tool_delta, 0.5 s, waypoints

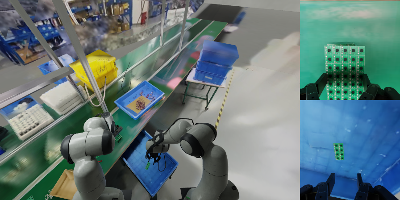R 23 1211 335, -20 88 -43, 91 1 -42, 46. L -341 1118 550, -2 100 -1, -56 -2 -83, 72. Camera 1326, 1 73 68, 100 -1 0

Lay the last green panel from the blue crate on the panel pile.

R532479559500500502501 L497494521502501498485
